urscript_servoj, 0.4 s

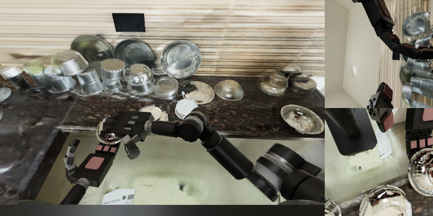R joints 146 -106 -134 -63 53 46 -26, 425 144 71, -53 63 -57, 83 26 -50, 116, tips -34 85 168, 65 207 224, 71 230 195, 65 251 165. L joints 113 102 85 104 -37 -21 51, 447 320 118, 72 68 13, -69 72 1, 118, tips -33 -91 164, 62 -217 210, 54 -242 184, 57 -260 151. Torso joints 76. Base. Camera 110 1 685, 66 1 -75, 0 -100 -1
servoj([2.5506, -1.8429, -2.3407, -1.1069, 0.9284, 0.7953, -0.4492]) # right
rq_move(2) # right
set_thumb([-0.034, 0.085, 0.168]) # right
set_index([0.065, 0.207, 0.224]) # right
set_middle([0.071, 0.230, 0.195]) # right
set_ring([0.065, 0.251, 0.165]) # right
servoj([1.9696, 1.7772, 1.4773, 1.8098, -0.6497, -0.3655, 0.8908]) # left
rq_move(9) # left
set_thumb([-0.033, -0.091, 0.164]) # left
set_index([0.062, -0.217, 0.210]) # left
set_middle([0.054, -0.242, 0.184]) # left
set_ring([0.057, -0.260, 0.151]) # left
set_torso([0.076])
set_base([0.000, 0.000, 0.0000])

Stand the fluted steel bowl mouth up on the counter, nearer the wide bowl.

servoj([2.5697, -1.8510, -2.3126, -1.1491, 0.8933, 0.8522, -0.4022]) # right
rq_move(3) # right
set_ring([0.066, 0.251, 0.165]) # right
servoj([1.9874, 1.7912, 1.4704, 1.8937, -0.5799, -0.4278, 0.8257]) # left
rq_move(10) # left
set_base([0.000, 0.000, -0.0002])
